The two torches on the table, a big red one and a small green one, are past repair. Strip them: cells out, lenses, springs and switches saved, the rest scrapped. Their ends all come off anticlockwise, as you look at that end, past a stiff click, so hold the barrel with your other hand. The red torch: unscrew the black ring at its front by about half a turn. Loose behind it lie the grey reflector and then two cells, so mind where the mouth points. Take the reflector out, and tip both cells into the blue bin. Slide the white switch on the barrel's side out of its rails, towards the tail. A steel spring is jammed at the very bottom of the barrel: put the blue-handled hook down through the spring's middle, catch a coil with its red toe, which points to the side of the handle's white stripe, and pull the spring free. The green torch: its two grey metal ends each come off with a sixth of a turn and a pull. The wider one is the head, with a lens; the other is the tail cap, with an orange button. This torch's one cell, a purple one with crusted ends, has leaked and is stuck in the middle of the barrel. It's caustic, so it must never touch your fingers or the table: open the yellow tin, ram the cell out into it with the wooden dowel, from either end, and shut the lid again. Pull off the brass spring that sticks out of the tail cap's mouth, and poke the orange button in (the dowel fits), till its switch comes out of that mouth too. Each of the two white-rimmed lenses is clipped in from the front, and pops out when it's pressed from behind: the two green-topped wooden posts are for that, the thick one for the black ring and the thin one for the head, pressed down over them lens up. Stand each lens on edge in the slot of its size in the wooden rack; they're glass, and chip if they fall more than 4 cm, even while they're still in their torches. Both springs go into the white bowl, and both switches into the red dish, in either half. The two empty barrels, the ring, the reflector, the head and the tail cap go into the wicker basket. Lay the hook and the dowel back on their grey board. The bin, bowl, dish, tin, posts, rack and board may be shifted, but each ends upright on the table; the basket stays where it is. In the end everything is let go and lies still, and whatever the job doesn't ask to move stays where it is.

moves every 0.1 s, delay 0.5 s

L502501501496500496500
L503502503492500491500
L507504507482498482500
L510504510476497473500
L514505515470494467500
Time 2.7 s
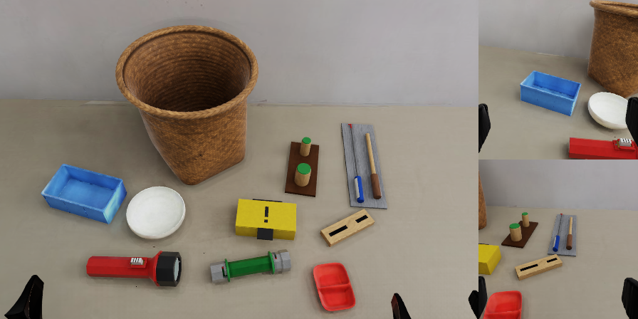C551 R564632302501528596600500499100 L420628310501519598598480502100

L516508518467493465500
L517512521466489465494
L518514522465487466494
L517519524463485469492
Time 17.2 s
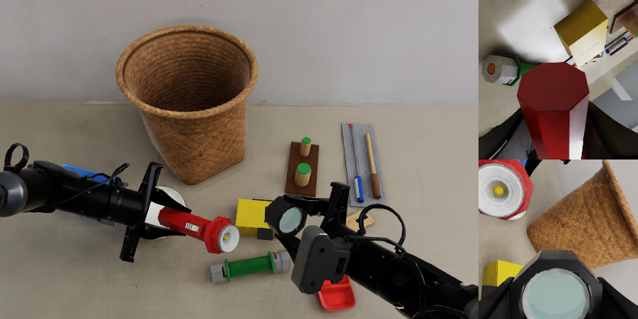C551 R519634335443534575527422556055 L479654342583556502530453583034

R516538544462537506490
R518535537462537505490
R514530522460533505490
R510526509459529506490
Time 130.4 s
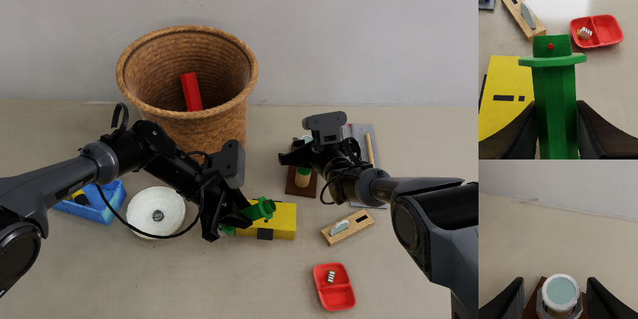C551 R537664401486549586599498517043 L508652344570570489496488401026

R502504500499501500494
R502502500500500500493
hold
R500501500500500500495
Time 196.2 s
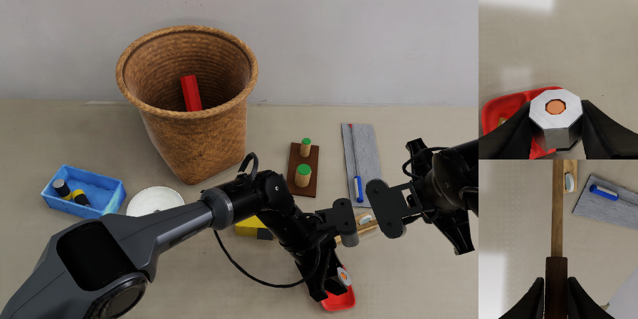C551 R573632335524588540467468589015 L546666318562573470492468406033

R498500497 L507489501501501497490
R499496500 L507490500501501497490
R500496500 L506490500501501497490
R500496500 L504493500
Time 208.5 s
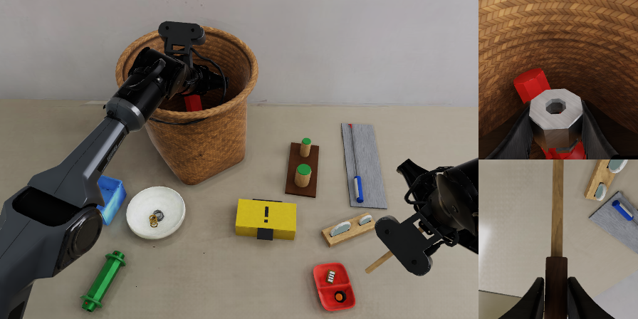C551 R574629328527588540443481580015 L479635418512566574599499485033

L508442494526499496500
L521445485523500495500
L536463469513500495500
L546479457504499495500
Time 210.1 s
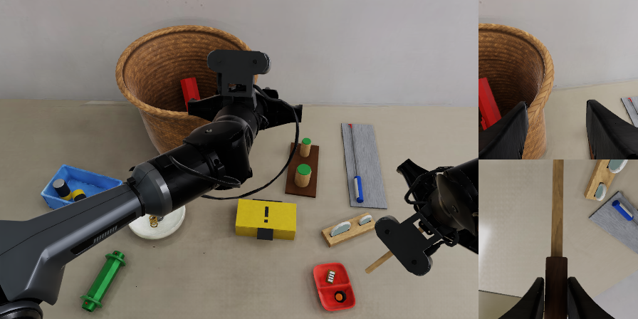C551 R574629328527588540443481580015 L508610377518540590598493483038

L505578461485497505500
L501578459485496506500
L497574459485494506500
L493569460486493507500
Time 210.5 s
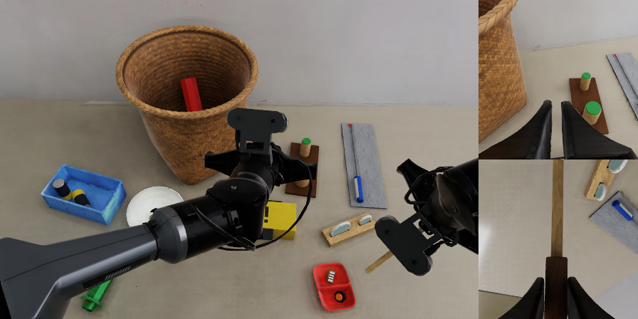C551 R574629328527588540443481580015 L513625365520549585598493481007

L491555468490493506500
L490541476493494506500
L491525487497495505500
L492515494499497504500
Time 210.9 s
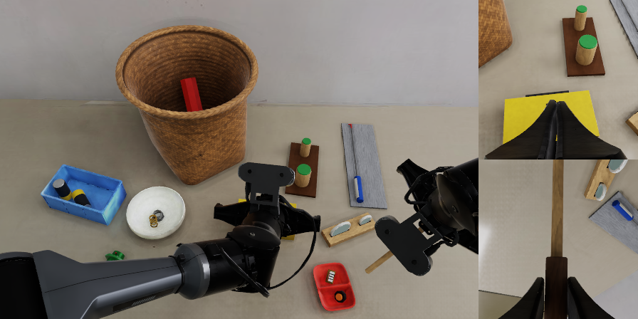C551 R574629328527588540443481580015 L515650351517564575598494483000

L493510497500497504500
L493509498500498504500
L494509499500498504500
L494509499500498504500
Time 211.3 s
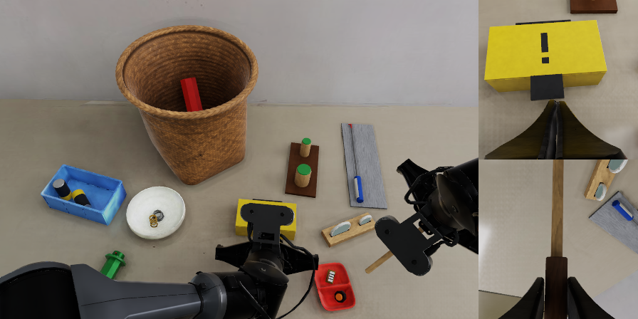C551 R574629328527588540443481580015 L514665340512573568599496487000

L495507499500498503500
L497504499
L499501499
hold
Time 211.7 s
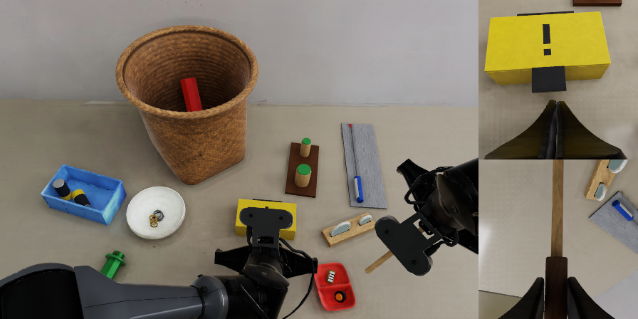C551 R574629328527588540443481580015 L513667340510573568599497488000

hold
hold
hold
L500506502
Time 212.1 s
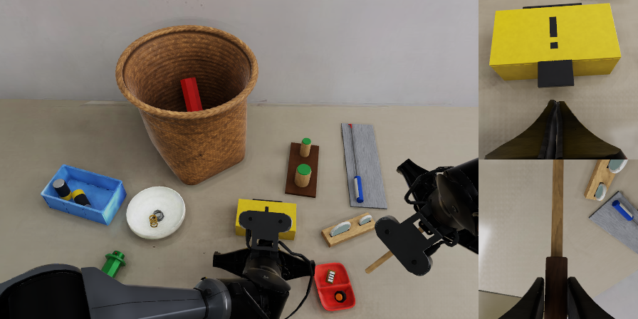C551 R574629328527588540443481580015 L512668340507573568599499490000

L500512503
L501516506
L502516509
L503510513
L504503516
L505490518
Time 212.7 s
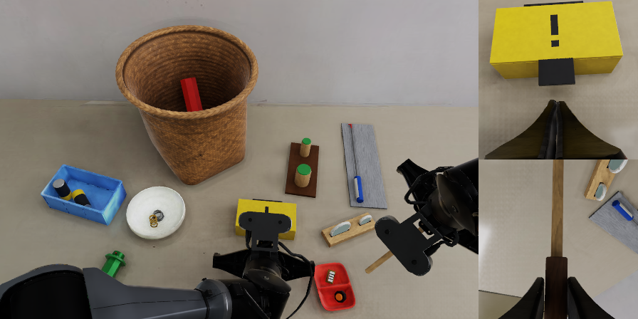C551 R574629328527588540443481580015 L511669339506573568600500491000

L506481518
L505472516
L504465516
L503459520
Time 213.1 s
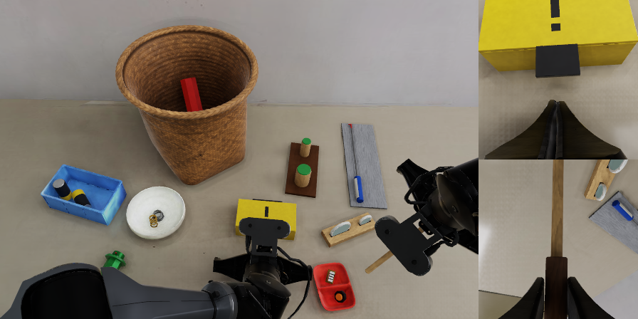C551 R574629328527588540443481580015 L511675341505574567600501491000

L502455525
L502459530
L502463532
L502470534
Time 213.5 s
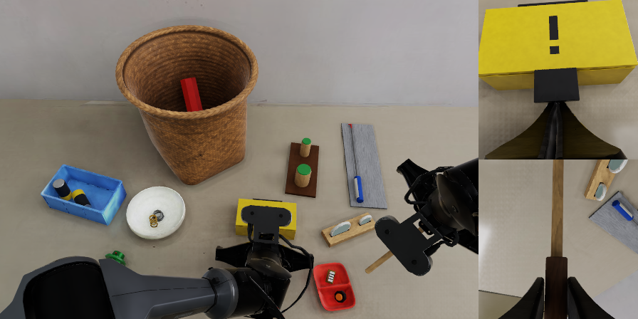C551 R574629328527588540443481580015 L512672344506574567600501491000

L502476535
L502485533
L501491530
L501494523
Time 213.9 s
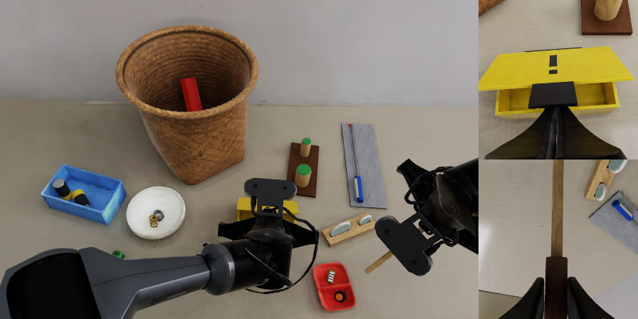C551 R574629328527588540443481580015 L514662351506574567600500491000

L501495517
L500493505
L499491497
L498489489
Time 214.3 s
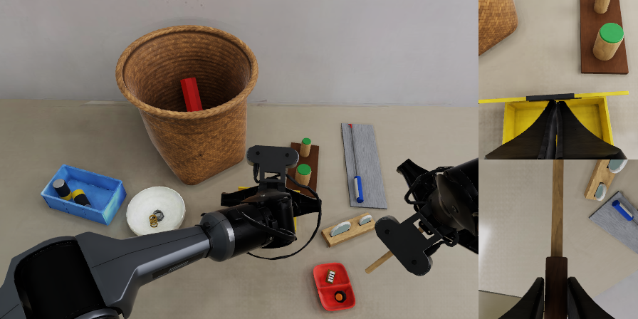C551 R574629328527588540443481580015 L515655362507574567600499491000

L497485483
L500485487502501499500
L502486494503501498500
L501488500503501499500
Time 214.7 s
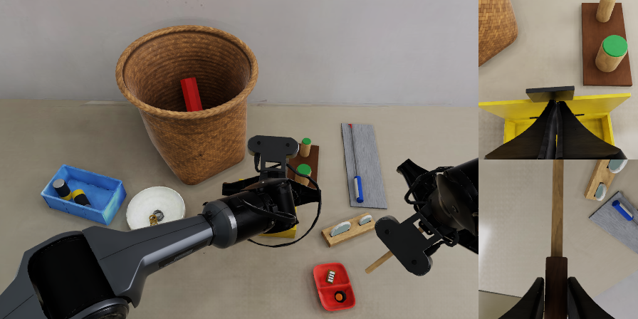C551 R574629328527588540443481580015 L515655365506574567600500491000

L500490502503501499500
L500490502
L501490502
L501491502
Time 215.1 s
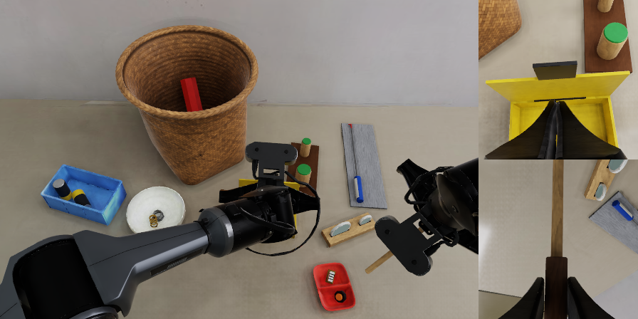C551 R574629328527588540443481580015 L514655361505575566600500491000

L501494501
L501497501
hold
hold
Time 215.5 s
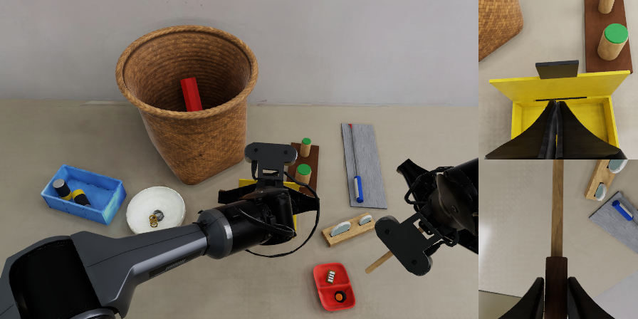C551 R574629328527588540443481580015 L514654360505574567600501491000

hold
L492500499498501500500
L483500498496501501500
L463506494491503504500
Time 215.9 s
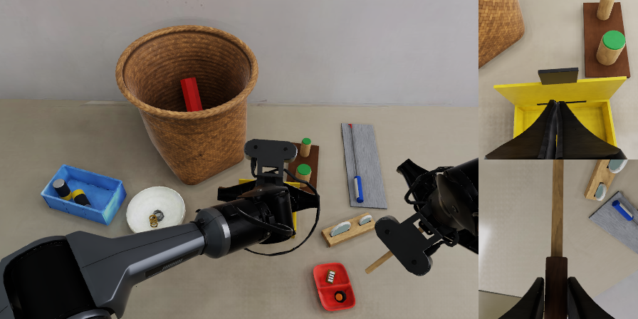C551 R574629328527588540443481580015 L514652361506573568600500491000

L446511491486503506500
L433517486484505507500
L429520483483507507500
L428519478484509506514
L429517476486510504506
L431514473489511502514
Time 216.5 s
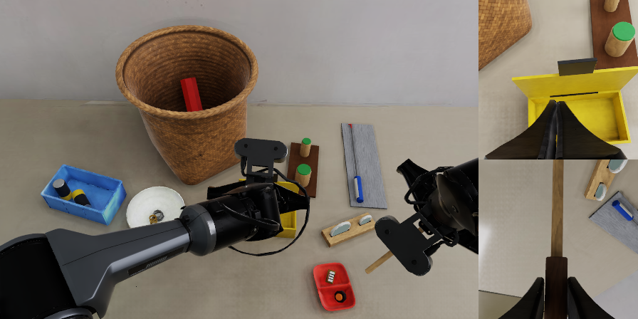C551 R574629328527588540443481580015 L510651359506575565599501489000

L432513471490511501511
L435514466492510499526
L438515462492508498520
L445517459493505497528
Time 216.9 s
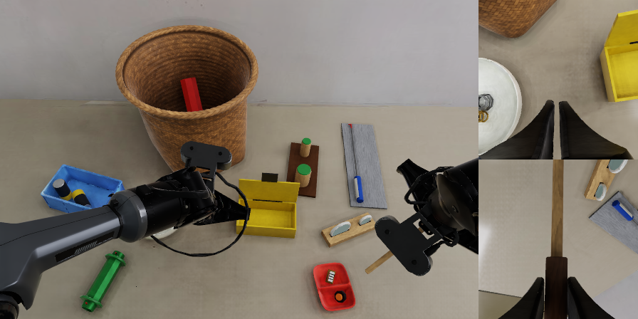C551 R574629328527588540443481580015 L482657354502588548598508481006

L450519458493502497519
L464516466494500497509
L475513474496499497500
L489507487498499497500
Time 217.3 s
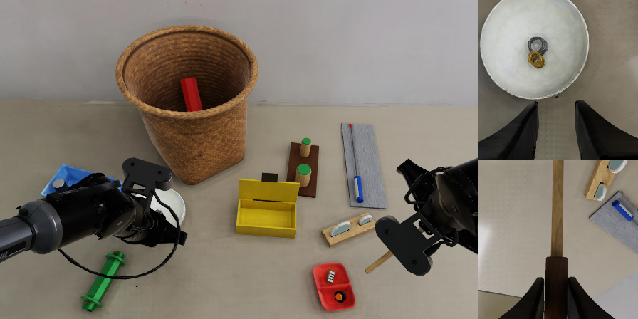C551 R574629328527588540443481580015 L458661343505593537595508469031

L496503495
hold
hold
hold
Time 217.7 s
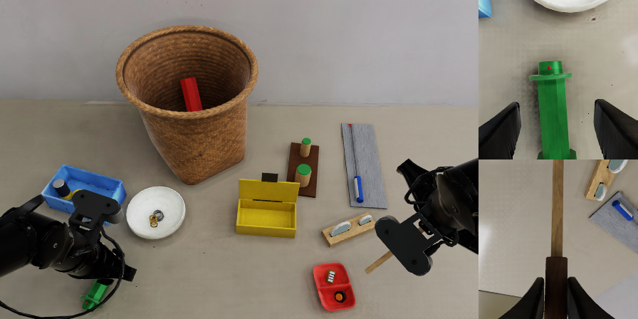C551 R574629328527588540443481580015 L441666330507595529594503466054

hold
hold
hold
hold
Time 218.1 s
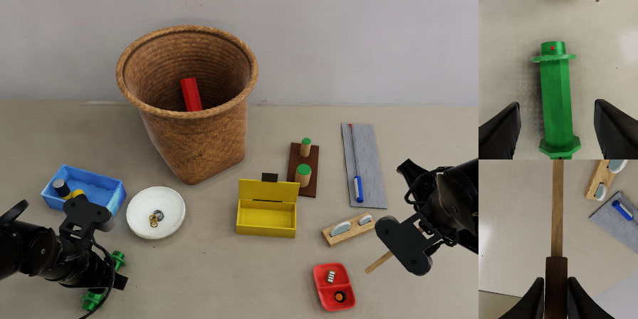C551 R574629328527588540443481580015 L440667328509596528594501466054

hold
L500509501
L500516501
L500525501
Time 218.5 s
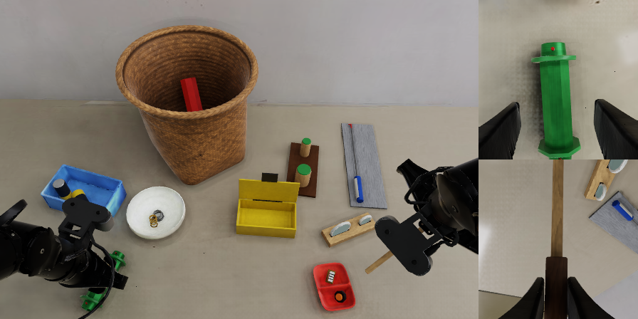C551 R574629328527588540443481580015 L440667328510595528594500467054

L499529501
L499526501
L499521501
L500512500
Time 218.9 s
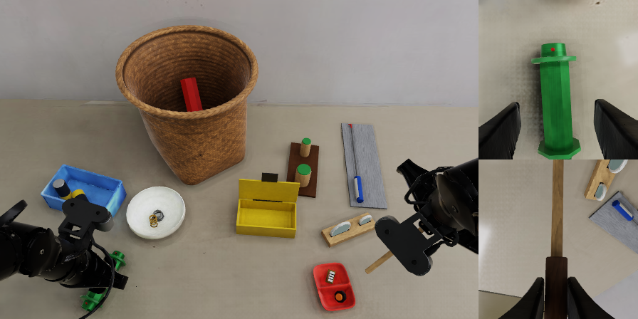C551 R574629328527588540443481580015 L440668328510595529594500467054

L500507500
L500504499
L500503499
L500503498499500501479
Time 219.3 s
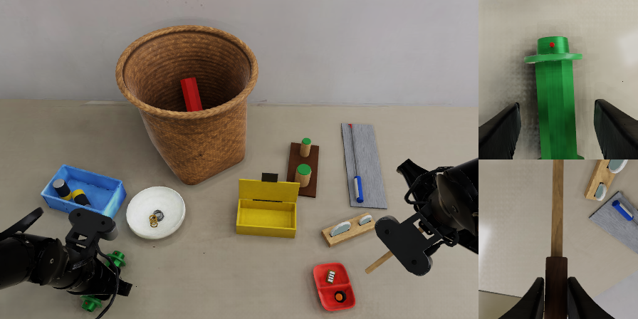C551 R574629328527588540443481580015 L440676328510595528594500467054

L500503498499500501479
L500503499499500501460
L500502499500500500466
L500501499500500500474
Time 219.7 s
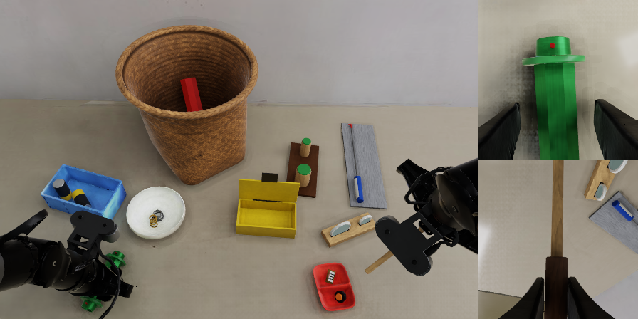C551 R574629328527588540443481580015 L440677329510595529594500467054

L500501499500500500475
L500501499500500500475
hold
R502500506501506504490 L500492499
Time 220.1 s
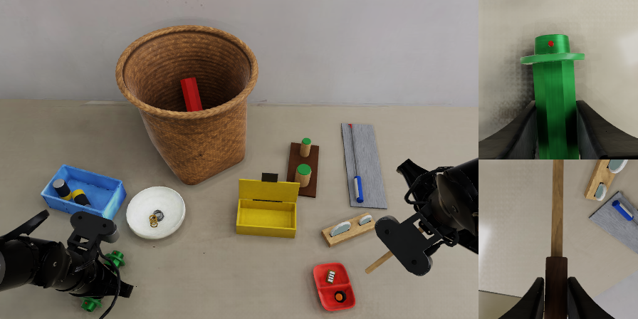C551 R574629328527588540443481580015 L439678329510595529595500468026

R503500512501511509490 L501482499
R507500526502523519490 L504466502501502499490
R511500538503531527490 L509453508503503499490
R510501541503532528490 L526453522509509496490
R507502538503529526490 L540460532514513494490
R499505525502519517490 L556469540520520494490
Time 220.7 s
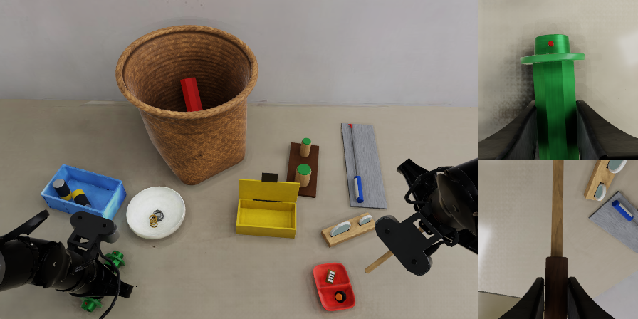C551 R574629328526588539445480581015 L439678328509596528595500468026

R493508515501511510490 L567473546525523494490
R494506508501505505490 L573476547530526496490
R497503508502502502490 L576476545533528497490
R498501507 L579475539535529499490
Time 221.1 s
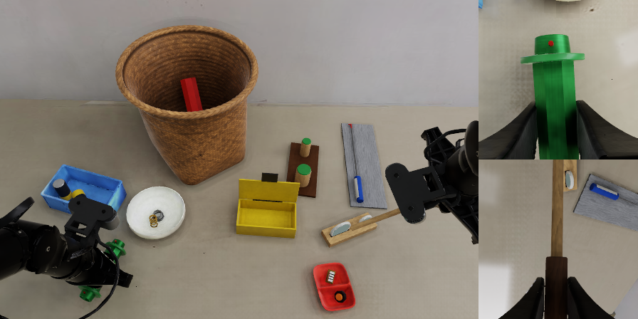C551 R577629339515592536479468592015 L443667331513595530593499463026

R499501506 L581474534537528500490
R499501506 L582473528538526500490
R499501506 L583473524539524500490
R499501505 L583474520541518500490
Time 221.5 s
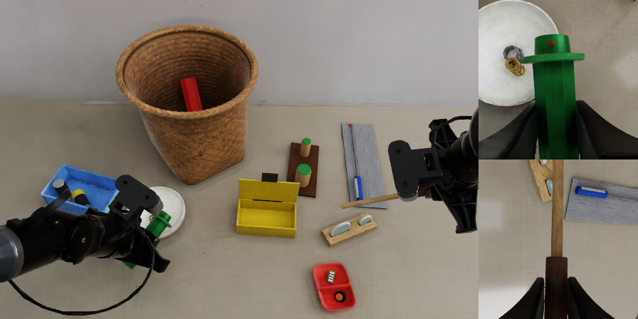C551 R576631342509594534494466594015 L461662341526586544582504443026

R499500503 L584475517543514499490
R500499502 L579478512544508499490
L575481507544504499490
L559488506535500498490
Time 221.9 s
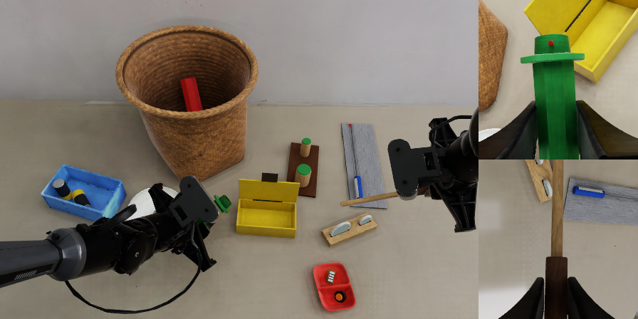C551 R576631343509593535495465594015 L491658351546565561556532424026

L544493507526498497490
L527496511515498496490
L518498514509498495490
L511492512505499495490
